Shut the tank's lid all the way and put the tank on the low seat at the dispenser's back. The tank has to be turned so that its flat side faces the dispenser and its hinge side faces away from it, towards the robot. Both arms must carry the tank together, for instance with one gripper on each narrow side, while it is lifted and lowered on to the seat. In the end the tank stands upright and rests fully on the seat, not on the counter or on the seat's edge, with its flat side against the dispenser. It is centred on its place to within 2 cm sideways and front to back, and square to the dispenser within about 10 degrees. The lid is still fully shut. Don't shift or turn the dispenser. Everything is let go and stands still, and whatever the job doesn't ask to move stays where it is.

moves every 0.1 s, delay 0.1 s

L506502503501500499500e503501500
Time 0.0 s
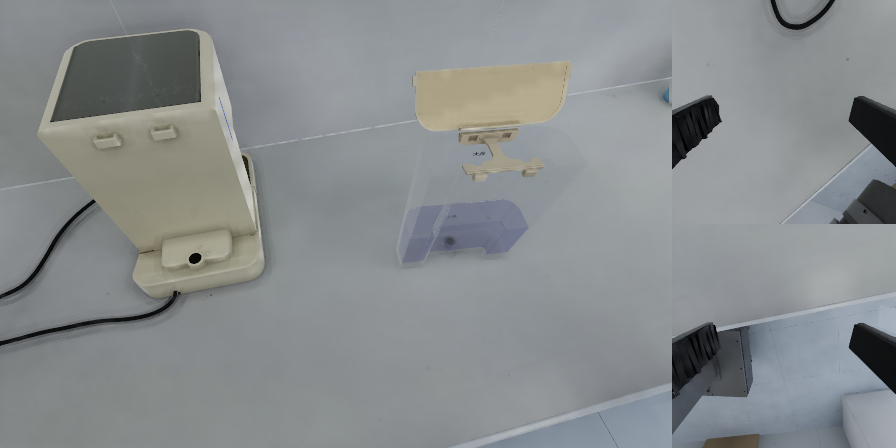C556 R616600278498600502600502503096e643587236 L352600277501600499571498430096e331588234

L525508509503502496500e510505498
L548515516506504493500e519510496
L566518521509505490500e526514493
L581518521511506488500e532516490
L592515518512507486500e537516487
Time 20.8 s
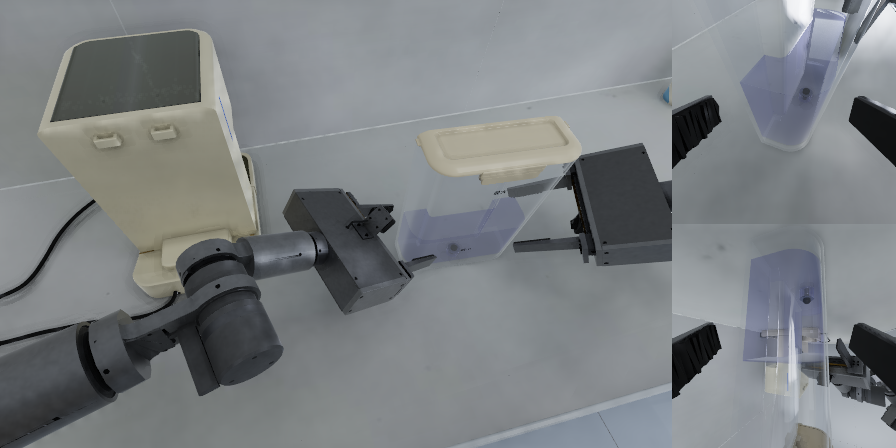C556 R567618330415550515483500401096e585572254 L528618323575550543550500414096e409576237

R498500501 L502500501
R498500501 L502500501
R497500500 L502500501e499495507
R497500500 L503500501e498494508
R498500500 L501500502
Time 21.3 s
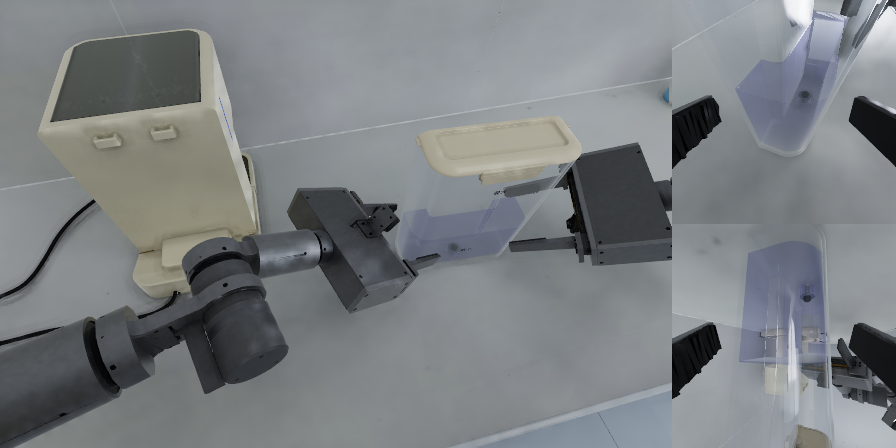C556 R566618330415550515483500401096e584572254 L529618324575550543550500413096e409574239

R498500500 L501500502
R498500501 L502500501
R498500501 L502500501
R498500500e500504497 L502500501
R498500500499501500495e501504497 L501499500500500500495
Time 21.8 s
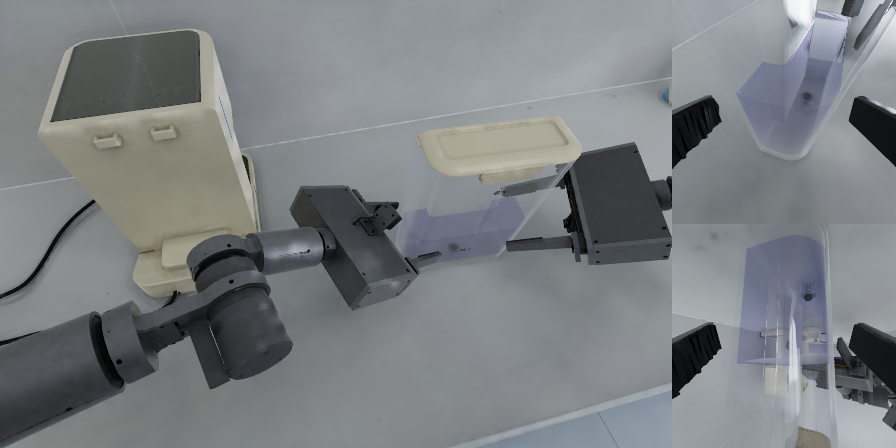C556 R565618330414550515483500401096e584572254 L530618324575550543550500414096e410573240

R500501500499500499495 L500500500500500500495
R500500500500500500490 L500500500500500500490
R500500500500500500490 L500500500500500501490
R500500500500500500490 L500500500500500500490
R500500500500500500490 L501499500500500500490
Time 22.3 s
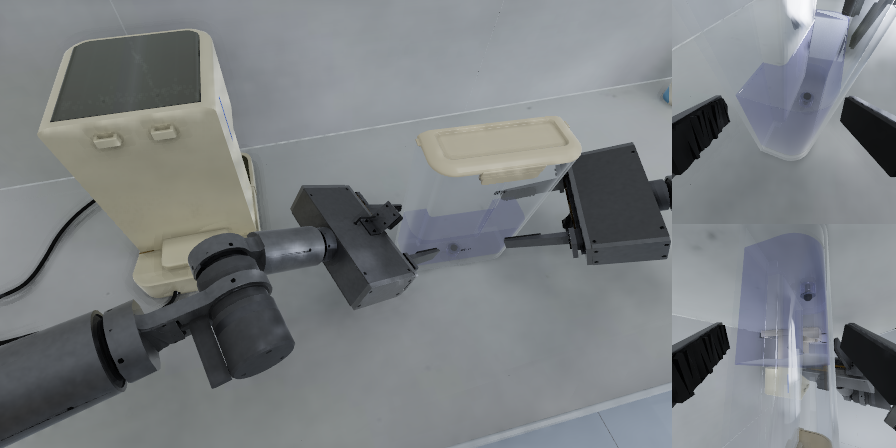C556 R565618330415550515482500402078e584573253 L530617324575550543550500414078e410572240

R500500500500500500490 L500501500500500501490
R500500500500500500490 L500500500500500500490e497499504
R500500500500500500495 L500500500500500500490e497499504
R500500500500500500495 L500500500500500500495
R500500500500500500495 L500500500500500500495
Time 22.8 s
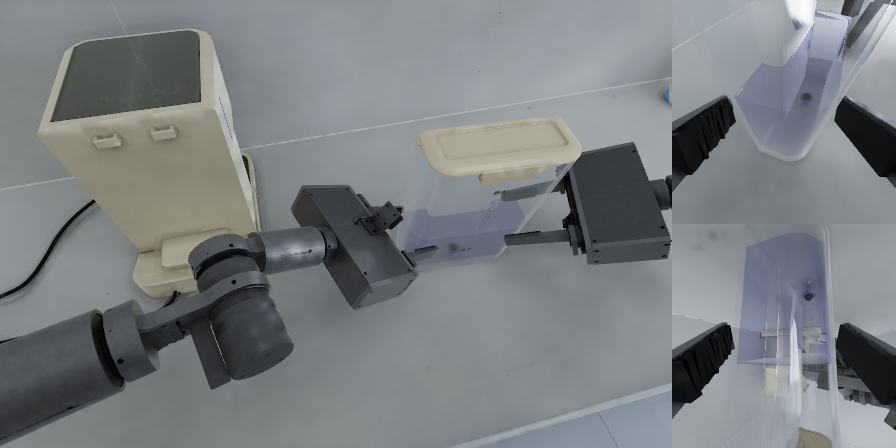C556 R565618330415550515482500402076e584573253 L530618324575550543550500413075e410572240

R500500500500500500505 L500500500500500500495
L500500500500500500505
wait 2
R500496500 L500496500
R500491500 L500491500
R498488500 L498488500
R496487500 L496487500
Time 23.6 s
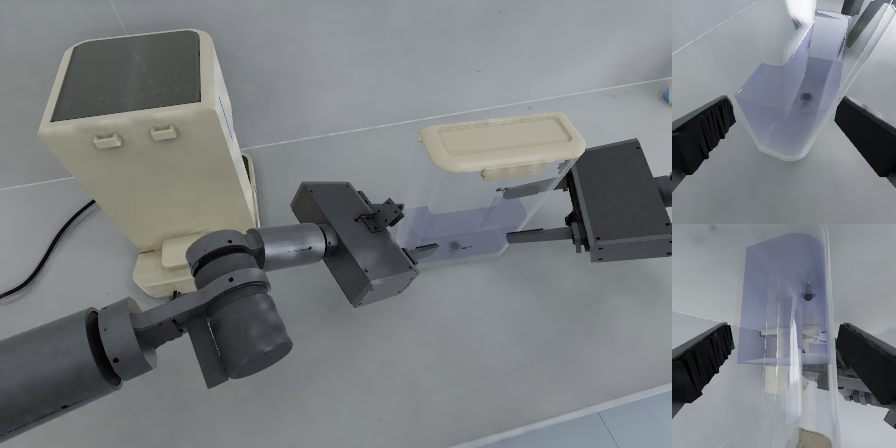C556 R564615330415550515483500402076e583572254 L530614324575551543550500413075e409572241

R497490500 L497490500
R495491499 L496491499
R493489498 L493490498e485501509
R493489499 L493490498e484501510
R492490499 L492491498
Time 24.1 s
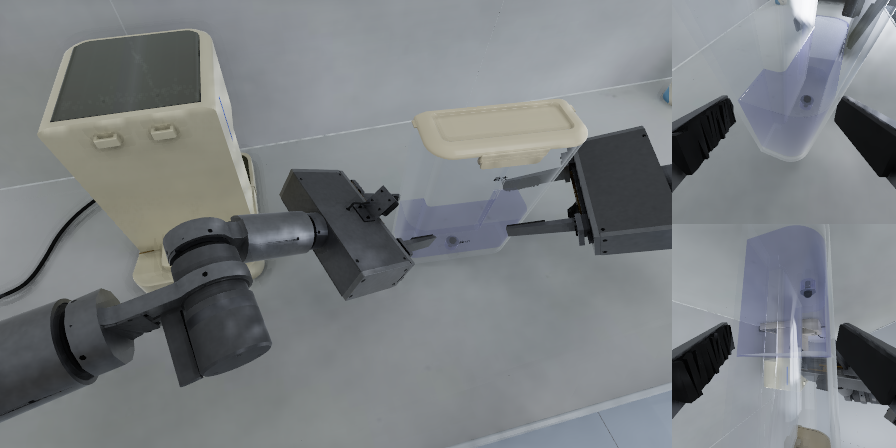C556 R561609329415550515483500401077e579570254 L526608324575550544550500414073e403573244

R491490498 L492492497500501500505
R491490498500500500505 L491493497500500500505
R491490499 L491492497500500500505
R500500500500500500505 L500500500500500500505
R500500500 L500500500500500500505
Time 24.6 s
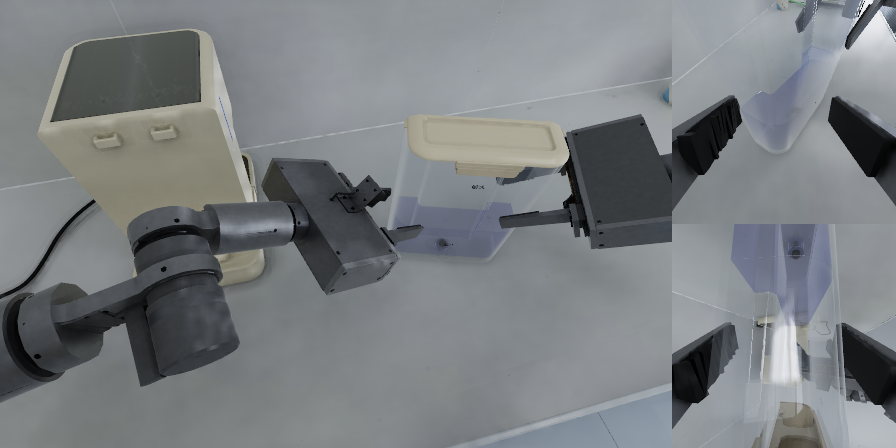C556 R558605329415550515483500401070e575569253 L523604324575550544551500414063e398575245

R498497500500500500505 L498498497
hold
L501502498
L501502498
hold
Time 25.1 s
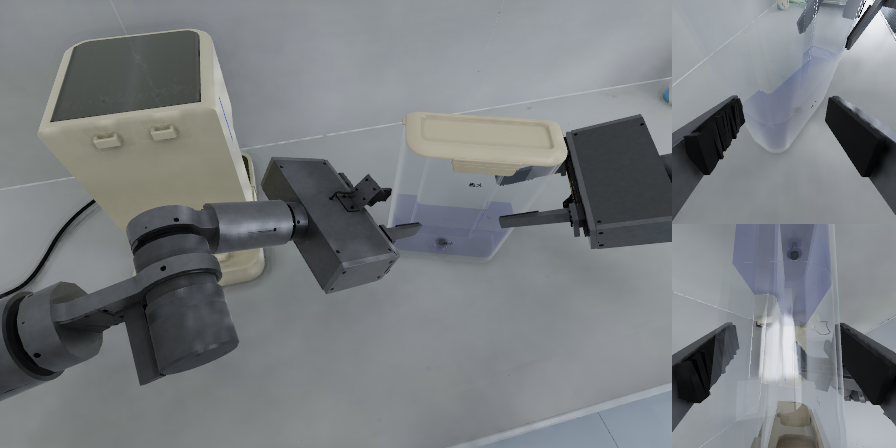C556 R557604329415550515483500401069e575569253 L523604323575550544550500414061e398575245

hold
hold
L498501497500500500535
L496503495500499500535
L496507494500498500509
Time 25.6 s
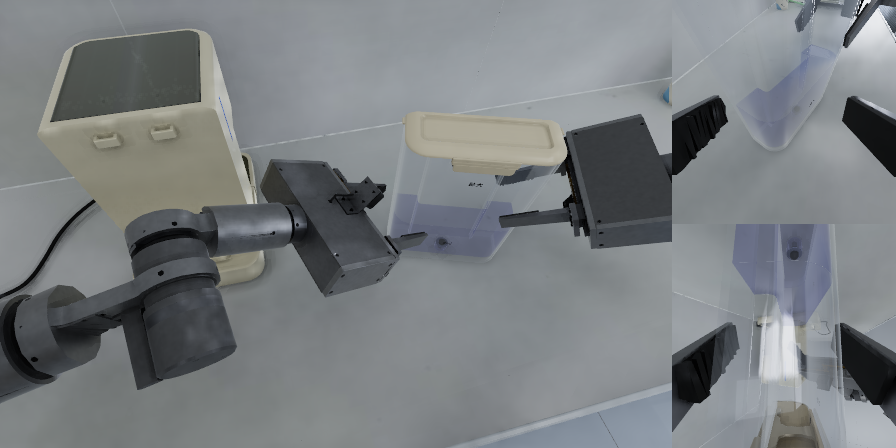C556 R557604329415550515483500401069e575569253 L522604322575550544551500414096e397576245

R500499500 L496510494
L497507496
R500500500500499500500 L497507497
R500500500500497500500 L497509497
R501500501500497500500 L498509497499499500500
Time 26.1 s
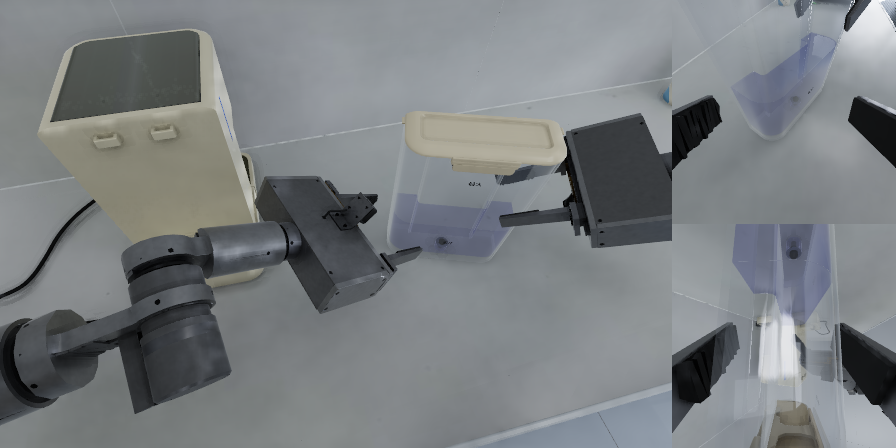C556 R557604329414550513485500401068e576569254 L520609320574550545552500414096e396579242

R501500501500498500505 L499506497
R500500500500496500500e511503502 L499506498
R500500501500494500500e514502504 L499507499
R501501501500495499500 L499506499
R500499501500496500500 L499506498
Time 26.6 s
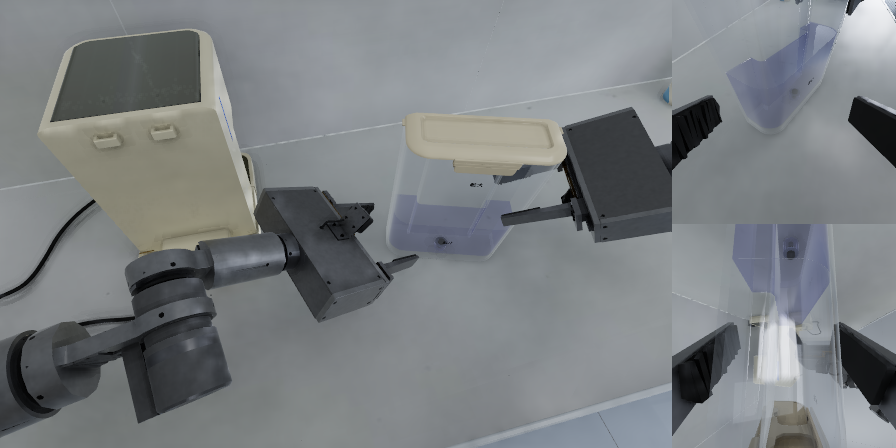C556 R558604329414550507492500400067e581568256 L519612319574550545552499415096e395581240

R500499501500496500500 L499506498
R501500501500496500500 L499505499
R501500500500496500500 L500504500
R500500500500496500500 L500504500
R500499501500496500500 L500503499
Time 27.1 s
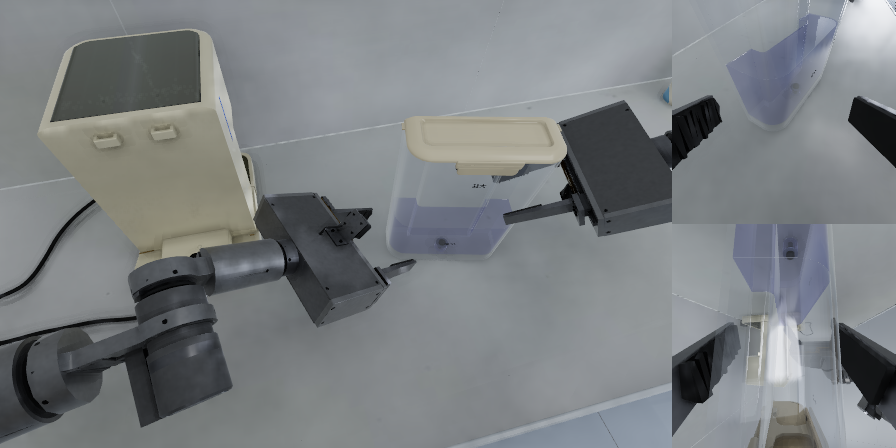C556 R557604330413550500500500400067e586567259 L519614319574550545553499415096e395582240

R500499501500496500500 L500503499
R500500501500497500500e511502502 L500503499
R501500500500498500500e510503501 L500503499
R501501499500497500500 L500503499
R500500500500497500500 L500503500
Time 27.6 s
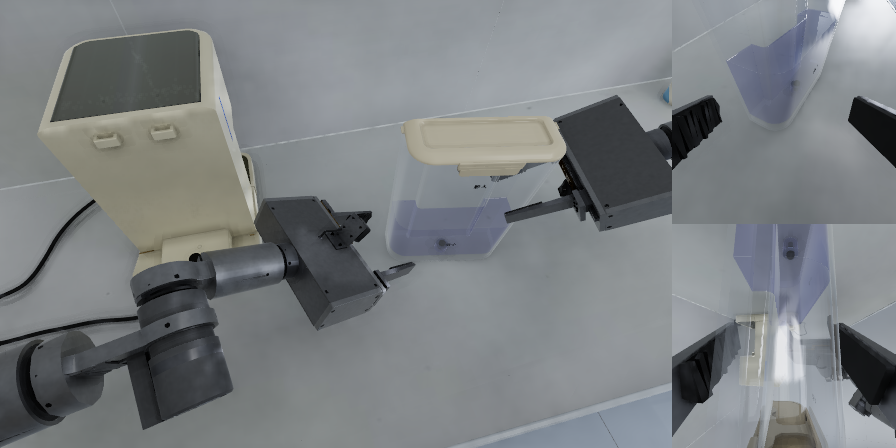C556 R557604330414550495505500400067e590566261 L519616318574550545553499415096e395582239

R501500501500497500500 L500502500500499500500
L500502499
R500499500500498500500 L501502499
R499499500500496500500 L500502500e498498504
R500500501500495500500 L500502499e497498504
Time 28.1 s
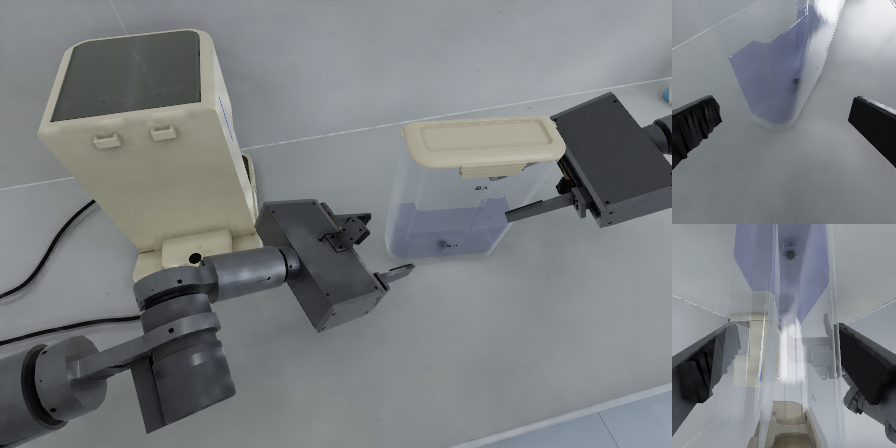C556 R557604330414550491511500401067e594564263 L519617318573550546553499415096e395583238

R501500501500496500500 L500503500
R500499500500496500500 L500503500
R500499500500496500500
R501499500500498500530
R501500500500500500529
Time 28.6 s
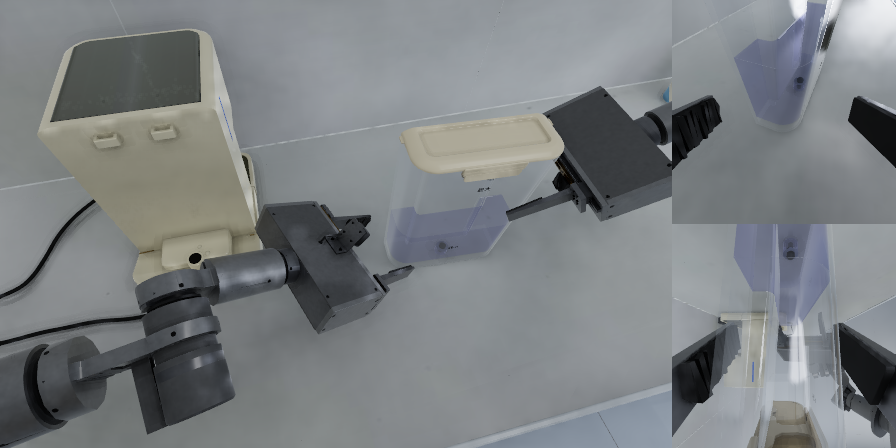C556 R557604331415550485517500401089e599561265 L519618318573550546553499415096e395582239

R500500500500500500507
hold
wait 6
R501506500500504500500 L503500503500501500500
R503511500500508500500 L505500505
R502512500500507500500 L504499506500501500500
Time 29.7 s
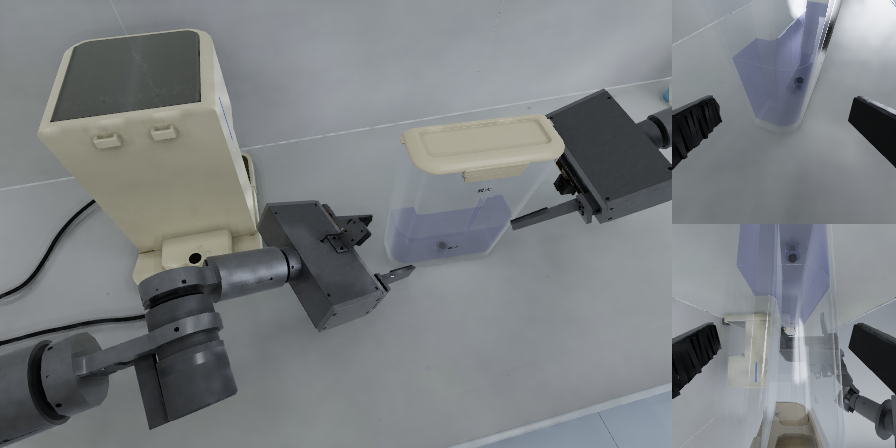C556 R558606331414550491511500401096e597563263 L520618319574550545553499415096e396581240

R501510500500506500500 L503500505500502500500
R502509500500506500500 L503500504
R502509499500506500500 L503499504
R502508499500506500500 L503499503500501500500
R501507500500505500500 L502500503
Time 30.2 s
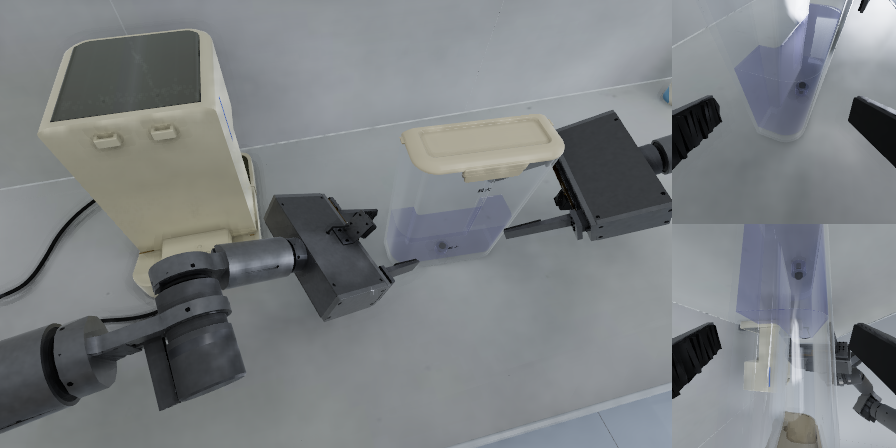C556 R559611331413550501499500400096e591569258 L522618321575550543550499414095e398578242

R501506500499504500500 L502500503
R501506500499503500500 L504499502
R501505500500503500500 L504499502
R501504500500503500500 L503500502
R500504500500503500500e499508493 L503500501
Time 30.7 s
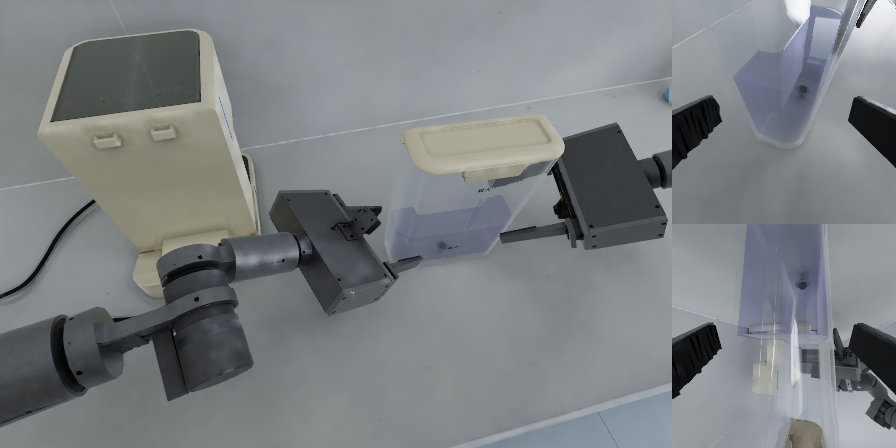C556 R560614331414550507492500400096e589572255 L523618323575550543550499414096e399576243

R500504500500503500500e499508493 L503499501
R502505499 L502499501
R501503500500502500500 L502500501
hold
R500501499 L501499501
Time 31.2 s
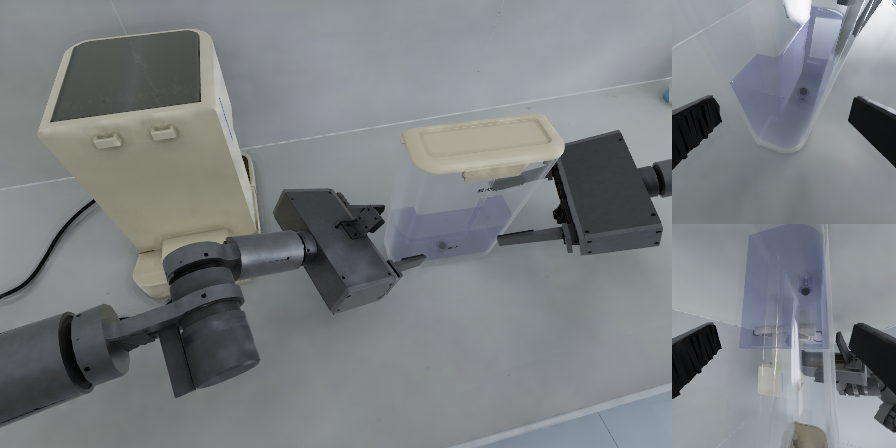C556 R560616331414550510488500401096e588575253 L524618323575550543550499414096e401575244

R500501500500501500500 L502499501e500495505
R500502500500502500500 L502500501
R501502500 L501500502
R501502500499501500500 L502500502
R500502500500502500500 L502500501
